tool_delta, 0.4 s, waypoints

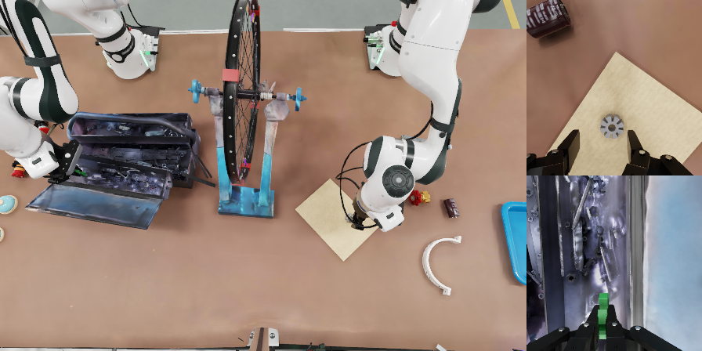R -600 916 334, -1 100 0, -17 0 -98, 10. L 281 1006 220, -1 100 2, -25 1 -97, 54. Camera 1062, -1 94 33, 100 1 0

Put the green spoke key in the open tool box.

R500496527500500500491 L500507541499501500499
